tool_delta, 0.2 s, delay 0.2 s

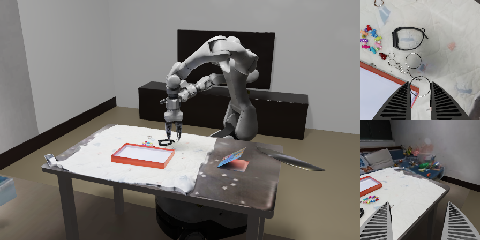R -105 651 2084, -86 37 -35, -37 1 93, 119. L -35 727 1689, 1 100 0, 98 -1 18, 45. Camera 808, 0 34 94, 100 0 0

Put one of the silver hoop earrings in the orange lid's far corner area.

L451454500500500500494
